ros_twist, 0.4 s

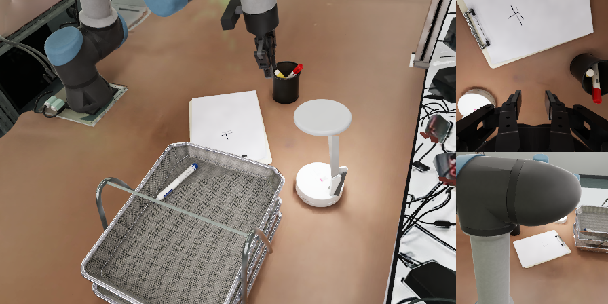R 629 60 219, 14 2 -99, -17 99 0, 32. Camera 884 -623 729, -35 57 -74, 91 41 -10

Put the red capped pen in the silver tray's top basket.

twist: {linear: {x: 0.052, y: 0.245, z: -0.049}, angular: {x: -0.05, y: -0.52, z: -0.93}}
gripper: {position: 0.032}
